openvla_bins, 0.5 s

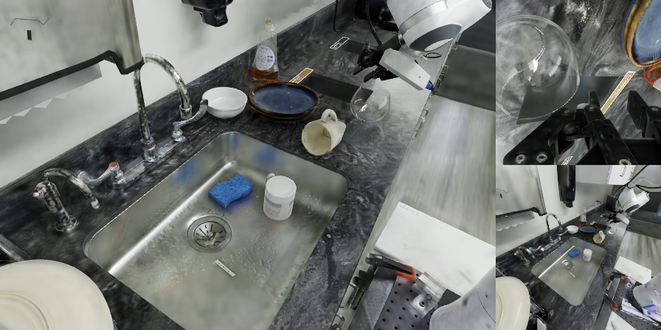R 336 -267 959, -39 23 89, -85 -45 -26, 35. Camera 554, 5 -76 -65

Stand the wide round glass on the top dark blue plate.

138 127 133 131 131 118 99
